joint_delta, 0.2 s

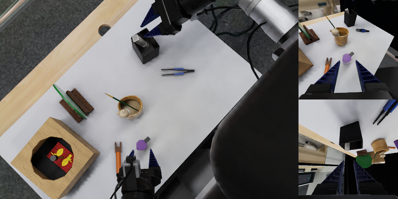R joints -19 -24 -6 -74 -67 70 14, 422 -191 142, 34 58 -74, -86 50 0, 32. L joints 13 45 -50 -103 -23 2 45, 185 83 77, 51 -63 -59, -70 -70 14, 53. Camera 176 60 995, 11 -12 -99, -74 -68 0

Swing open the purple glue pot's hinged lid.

R500500500500500500500499 L567397606634413348608501
